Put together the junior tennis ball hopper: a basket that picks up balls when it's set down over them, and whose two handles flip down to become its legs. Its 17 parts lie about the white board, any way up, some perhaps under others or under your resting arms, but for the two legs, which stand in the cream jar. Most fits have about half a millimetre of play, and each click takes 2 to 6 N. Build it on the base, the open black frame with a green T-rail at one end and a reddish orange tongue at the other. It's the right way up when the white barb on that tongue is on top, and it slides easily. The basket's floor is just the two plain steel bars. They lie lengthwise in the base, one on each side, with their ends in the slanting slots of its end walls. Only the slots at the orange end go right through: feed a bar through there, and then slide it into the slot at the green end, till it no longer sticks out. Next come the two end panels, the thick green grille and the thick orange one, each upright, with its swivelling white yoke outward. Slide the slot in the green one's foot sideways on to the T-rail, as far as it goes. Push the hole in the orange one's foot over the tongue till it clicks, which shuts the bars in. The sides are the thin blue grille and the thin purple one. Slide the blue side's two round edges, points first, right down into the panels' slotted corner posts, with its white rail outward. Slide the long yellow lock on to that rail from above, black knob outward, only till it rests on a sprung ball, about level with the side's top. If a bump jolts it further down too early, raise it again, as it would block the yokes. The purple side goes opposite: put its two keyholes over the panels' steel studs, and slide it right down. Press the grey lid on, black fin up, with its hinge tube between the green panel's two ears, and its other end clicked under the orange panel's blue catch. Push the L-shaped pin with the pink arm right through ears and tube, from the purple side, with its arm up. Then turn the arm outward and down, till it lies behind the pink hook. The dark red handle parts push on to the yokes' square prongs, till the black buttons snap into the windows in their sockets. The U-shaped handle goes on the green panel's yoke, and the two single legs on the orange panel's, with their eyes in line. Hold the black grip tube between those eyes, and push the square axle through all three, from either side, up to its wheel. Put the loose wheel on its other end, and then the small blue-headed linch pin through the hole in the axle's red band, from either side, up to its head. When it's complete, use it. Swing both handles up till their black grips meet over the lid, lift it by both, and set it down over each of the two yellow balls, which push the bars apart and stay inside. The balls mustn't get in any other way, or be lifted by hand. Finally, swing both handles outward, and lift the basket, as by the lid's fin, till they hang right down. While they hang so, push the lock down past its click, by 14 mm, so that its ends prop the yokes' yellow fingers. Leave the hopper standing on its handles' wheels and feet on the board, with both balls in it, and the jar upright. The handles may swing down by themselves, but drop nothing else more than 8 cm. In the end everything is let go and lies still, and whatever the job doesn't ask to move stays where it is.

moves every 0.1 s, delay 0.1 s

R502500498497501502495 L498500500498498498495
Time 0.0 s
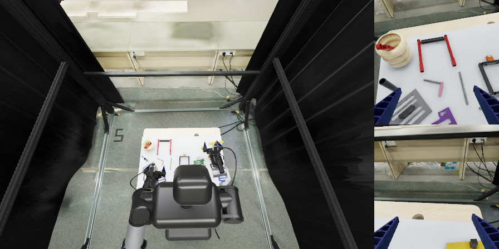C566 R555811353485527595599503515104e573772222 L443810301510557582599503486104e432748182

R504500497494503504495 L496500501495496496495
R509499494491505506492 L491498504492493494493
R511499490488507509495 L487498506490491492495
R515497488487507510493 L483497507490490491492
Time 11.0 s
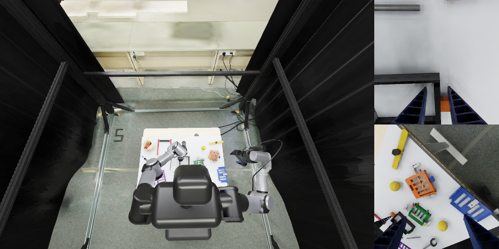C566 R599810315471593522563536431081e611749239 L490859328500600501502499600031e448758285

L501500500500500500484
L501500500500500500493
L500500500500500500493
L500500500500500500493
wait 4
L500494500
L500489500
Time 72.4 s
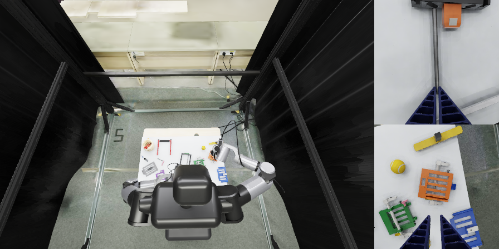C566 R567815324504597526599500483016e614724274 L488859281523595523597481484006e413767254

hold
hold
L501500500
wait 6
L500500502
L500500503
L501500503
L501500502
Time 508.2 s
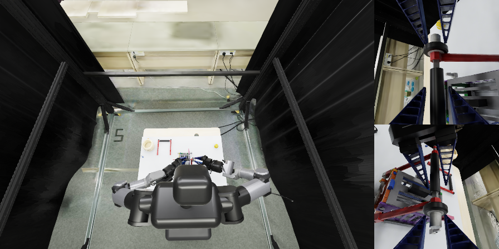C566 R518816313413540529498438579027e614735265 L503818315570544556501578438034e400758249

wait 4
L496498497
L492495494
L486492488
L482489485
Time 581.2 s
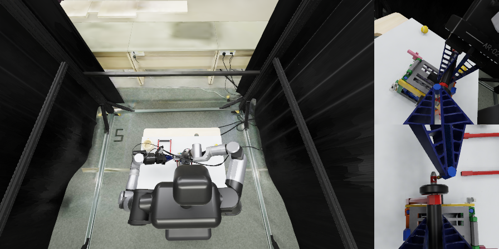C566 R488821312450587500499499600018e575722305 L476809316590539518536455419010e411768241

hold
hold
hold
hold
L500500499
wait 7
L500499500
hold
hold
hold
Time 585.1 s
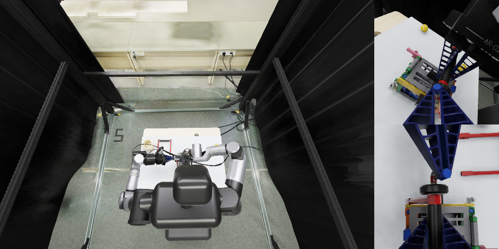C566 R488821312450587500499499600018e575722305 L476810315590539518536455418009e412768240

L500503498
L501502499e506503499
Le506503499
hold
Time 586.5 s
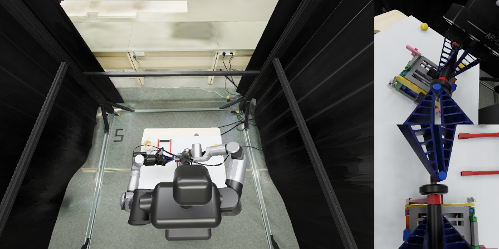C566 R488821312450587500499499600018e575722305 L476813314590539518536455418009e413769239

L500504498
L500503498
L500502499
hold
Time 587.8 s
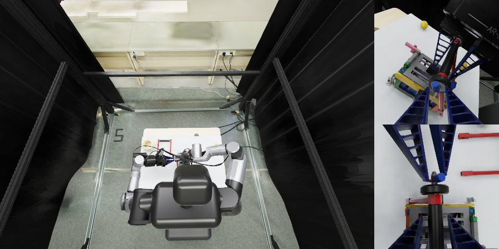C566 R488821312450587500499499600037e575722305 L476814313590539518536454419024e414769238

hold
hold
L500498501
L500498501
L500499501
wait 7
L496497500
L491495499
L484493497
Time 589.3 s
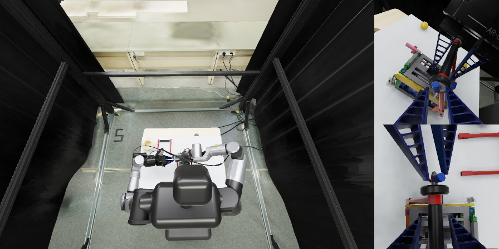C566 R488821312450587500499499600039e575722305 L475814313590538519536455418026e413769238

L479491496
L479494498500498502500
L482498499500495503500
L485505503500490506500
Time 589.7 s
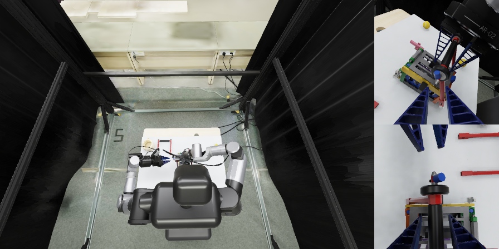C566 R488821312450587500499499600039e575722305 L468811312589540521539455419026e410767235

L486511507500486508500
L486515509501485508505e509503476
L485518511500485508505e511504479
L482520513500484508500
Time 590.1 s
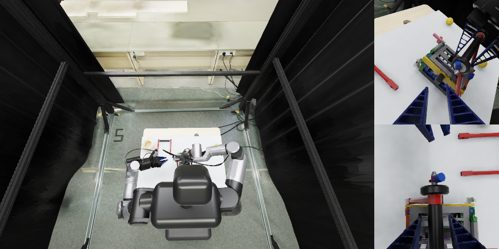C566 R488821312450587500499499600039e575722305 L461817315578549538559461430029e412767227

L481521514501485509500
L480523514500485508500
L480523515500486508500
L488516508500491505500
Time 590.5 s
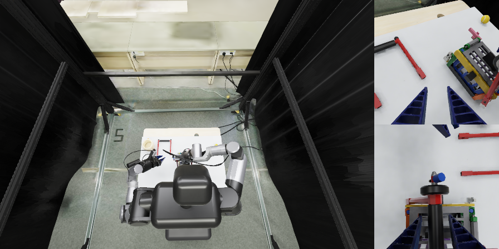C566 R488821312450587500499499600039e575722305 L452826322561558554578470445030e416769222

L489516508500491504500
L482522512500487506500e508503498
L488516508499491505500e503501499
L488517507499491505500
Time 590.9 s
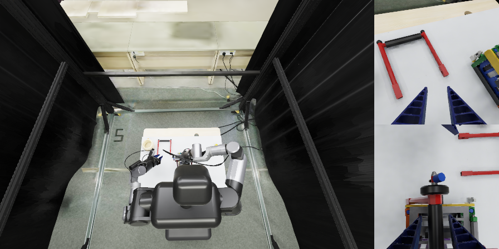C566 R488821312450587500499499600039e575722305 L446833326546563563588476459030e420770221

L482521514500487507500
L490514509500492504500
L490512509501492505500
L485517511500487507500e513505503
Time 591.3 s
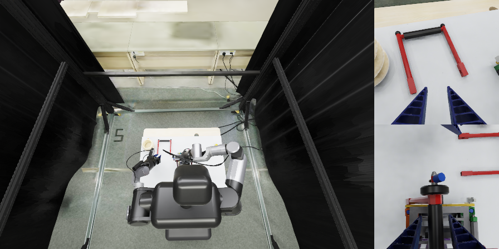C566 R488821312450587500499499600039e575722305 L440840330532566568595484472030e425772221

L492511508500491504500e504502503
L494509507501493505500
L490511508500489506500
L495509506500491504500
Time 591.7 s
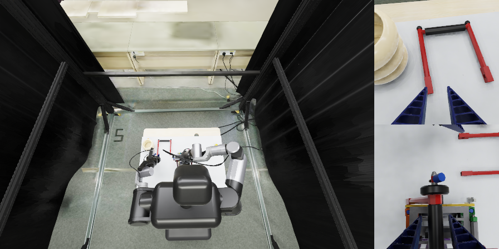C566 R488821312450587500499499600039e575722305 L434846333515568571599493487030e430774222

L495506507500493503500e505502505
L495507506500493503500e500501506
L499506506501496503500
L501505505500497502500
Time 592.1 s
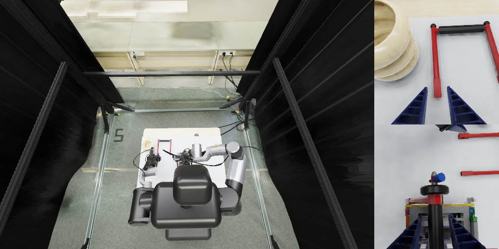C566 R488821312450587500499499600039e575722305 L432849335503569573600498498030e436775224

L499503503
L500502503e489499504
L499504504e484498505
L501504505500500501500
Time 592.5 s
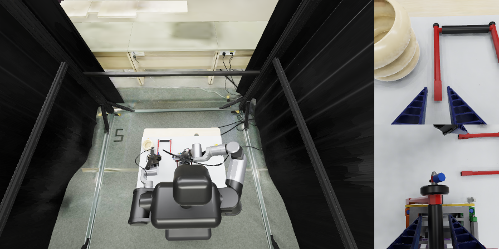C566 R488821312450587500499499600039e575722305 L431850336500569572600499501030e436776226

L501504504
L501502504e489499505
L499500502e488498503
L501500501
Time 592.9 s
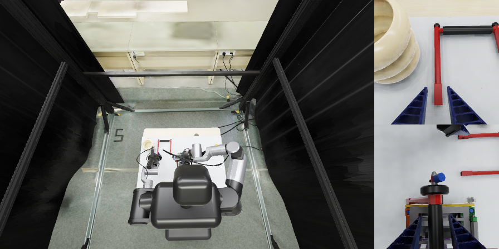C566 R488821312450587500499499600039e575722305 L431851338499569572600499502030e434775227

hold
hold
L501501502
L501503504
L501503504
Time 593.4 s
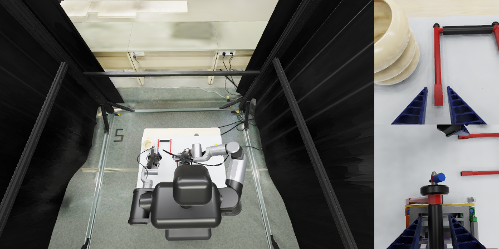C566 R488821312450587500499499600039e575722305 L431852338499569572600499501030e433775228

L501503503
L502503504e490498506
L502503504e489498507
L500502503
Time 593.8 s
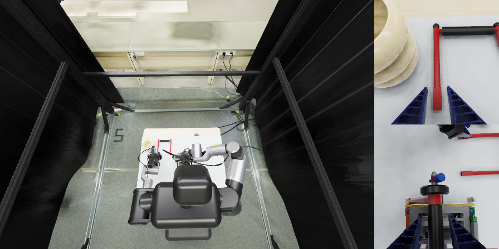C566 R488821312450587500499499600039e575722305 L432853339499569572600499502030e431775230

L500503503
L499503504
L500503505
L500502503
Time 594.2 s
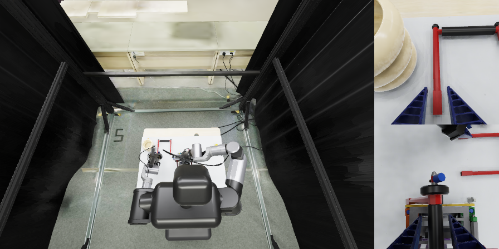C566 R488821312450587500499499600039e575722305 L432854341499569572600499501030e430775232

L500502503e492498506
L501503504e491498507
L500504505
L500503503
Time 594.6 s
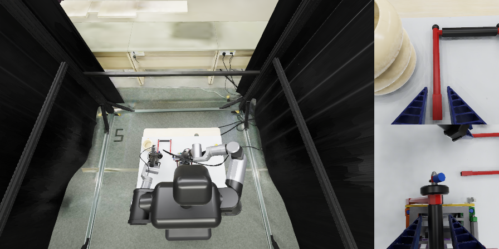C566 R488821312450587500499499600039e575722305 L432855342500569572600499502030e428775234

L499502502
L499503504
L500504505
L500502503
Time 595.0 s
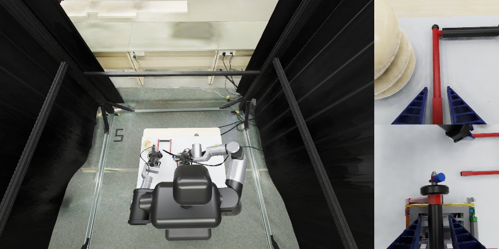C566 R488821312450587500499499600039e575722305 L432857344499569572600499501030e428775236

L500502503e494498506
L500503504e494498508
L500503504
L500503503
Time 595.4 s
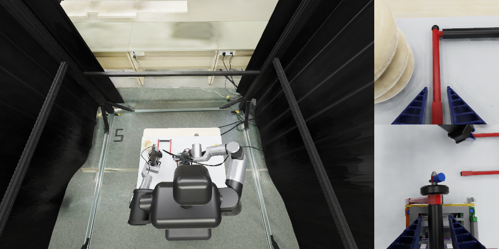C566 R488821312450587500499499600039e575722305 L432858345500569572600499501030e427774238

L500503503
L500501502
hold
hold
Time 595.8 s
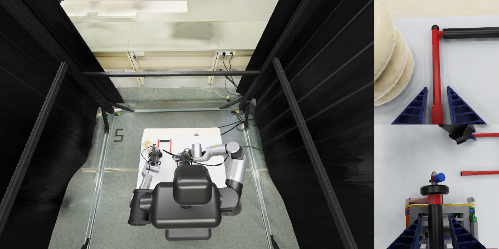C566 R488821312450587500499499600039e575722305 L432859346499569572600499501030e427775239

hold
L500500501500500501471
L500500501500500501471
L500500500500499500484
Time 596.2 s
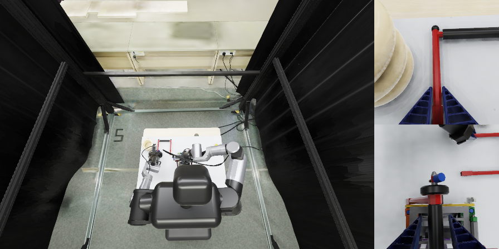C566 R488821312450587500499499600039e575722305 L432859346499569572600500501014e427775239

L499500499500499500491
L500500499500500500490
L500501499500500500490
hold
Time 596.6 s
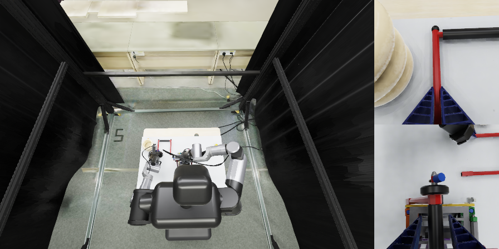C566 R488821312450587500499499600039e576721305 L432859346499569573600500502011e428775239

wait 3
R502496500 L499495500
R504492500 L499490500
R508485500 L499480500
R510480500 L499474499
R510482500498501501500 L497468498501502500490
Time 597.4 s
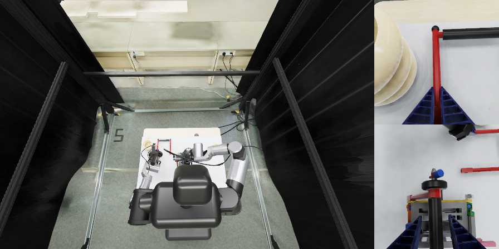C566 R491817312450587500499499600039e578719304 L432853346498569572600500502011e425774237

R508485500496502501500 L495465497501503499490
R506489501496502501500 L494470496
R507489502494503502500 L499469495503507500490
R510489503490505503500 L502466493504511500490
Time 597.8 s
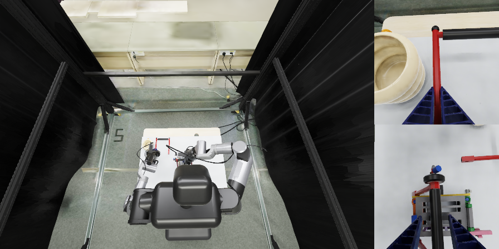C566 R494811312449586496502506600039e583714303 L430840344502568573600499498011e418771232

R509490506491506503500 L502470494504510500490
R513486507490507504500 L508468492505512500490
R518481506486507504500 L513464489506516500490
R523477510485509504500 L518461488508517500490
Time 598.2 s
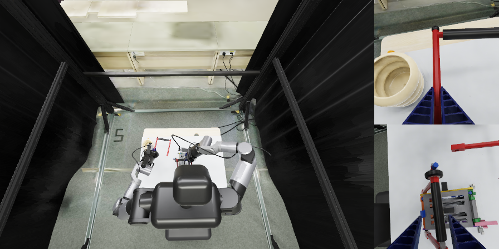C566 R499805313445582486509522597039e588713301 L432827341515563576598500481011e405763228

R523475510486509505500 L521462487508517500490
R525474510486509505500 L525464485508517499490
R525473510485509505500 L526464485509517500490
R525473511485509505500 L530467484510516500490
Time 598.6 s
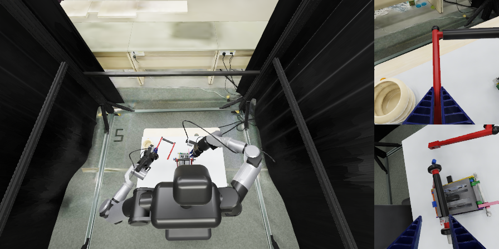C566 R509794317438574476518544588039e595713297 L440811337534553578590505458011e393751225

R525474511486509504500 L532468485510515499490
R521479509487508504500 L531474486509514499490
R517482507488507504500 L529477487509513499490
R513488505491505503500 L523484490507509500490
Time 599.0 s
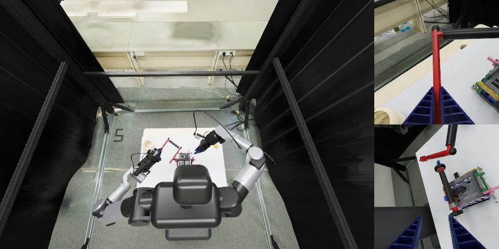C566 R518784320430564469524563574039e598713295 L453798332550542576580512441011e387743225

R511489505491505503500 L524485490508509500490
R510489504488506504500 L529483489509511499490
R507493503491506503500 L524487491507509499490
R500500500494504502500e497498502 L525489492509509499490
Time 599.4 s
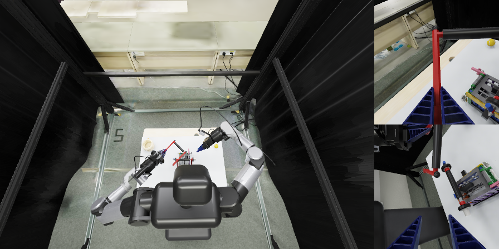C566 R522779322425557465527574562039e598714295 L463792328560533573571520432011e386742227

R494503497495503502500e496498504 L531490491511511499490
R495505497496501500500 L524494493507508499490
R495504497 L522498495505505499490
R494503498 L524500495505504499490
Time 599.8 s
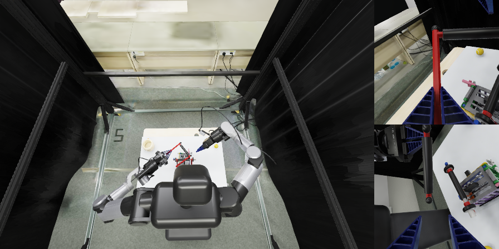C566 R521780322423553464528578556039e597714295 L473789326569524568563527427011e387743229

R495503498 L524500494504504499490
R496503497 L519500496504504500490
R497503497 L514499497503503500490
R498503497 L511501498
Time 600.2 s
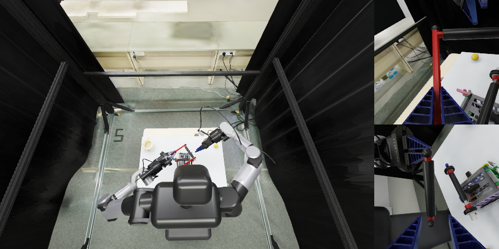C566 R519780321423553464527578556039e596715296 L482789324573519566558532426011e390749231

R499502498 L510502498
R500502498 L508502499
R500502498 L507501499
R500502499e500495501 L506501499
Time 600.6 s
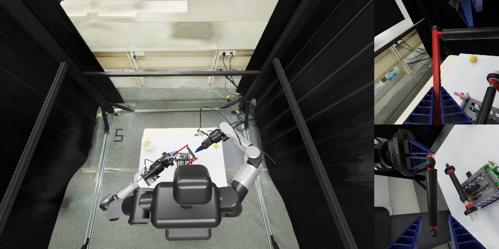C566 R518780321423553464527578556039e596715296 L486790323573519565558533425011e392751231

R500502499e499494501 L506501499
L506501499501501500490
L506502499
L504501500
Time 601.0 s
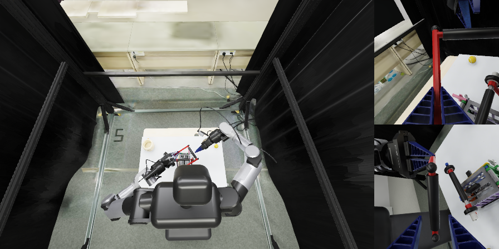C566 R519781321423553464528578556039e596714296 L488790323574518565558533425011e394753231

hold
hold
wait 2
R498501499
R496502498
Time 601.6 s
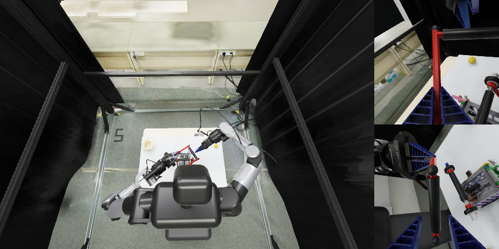C566 R519781321423553464528578556039e596714296 L489790323574518565557533425011e394753231

R494503497
R494504497
R496504497499500500500
R497505497
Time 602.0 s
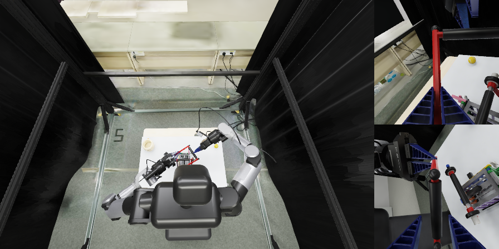C566 R516782320423553464527578556039e595714297 L489790323574518565557533425011e394753231

R496505497
R496504497499501500500
R496504496
R496505496
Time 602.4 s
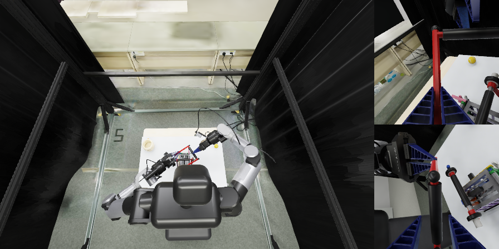C566 R514783319423552464527578556039e595715297 L489790323574518565557533425011e394753231

R497504497
R496504497
R495505497
R497505496
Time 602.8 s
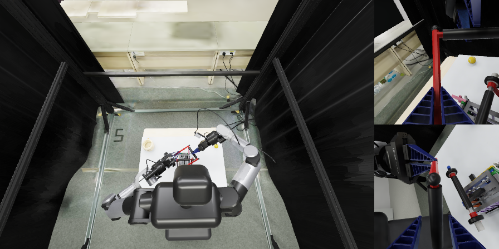C566 R512784319422552465527579555039e594715297 L489790323574518565557533425011e394753231

R497505496
R496505497e496498503
R496504497e496498503
R497503498
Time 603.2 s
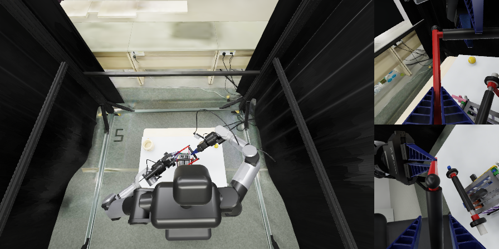C566 R511786317422552464527579555039e594715297 L489790323574518565557533425011e394753231

R498502498
hold
hold
hold
